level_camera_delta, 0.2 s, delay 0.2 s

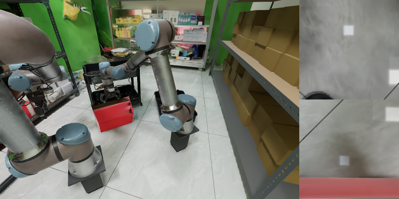R -295 585 872, 4 100 -7, -88 0 -47, 87. L -637 514 643, 1 100 0, 44 0 -90, 87. Camera 835, 0 53 85, 100 0 0

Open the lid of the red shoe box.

R516503468499500500500 L500500500500500500501
